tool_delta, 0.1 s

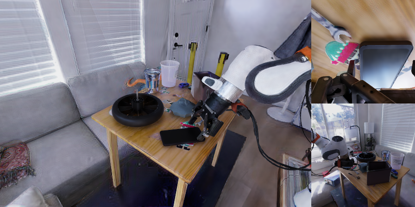R 149 407 459, -49 87 -9, 17 -1 -99, 88. Camera 429, 0 53 85, 100 -1 0

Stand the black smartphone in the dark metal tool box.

R508502509501499500501
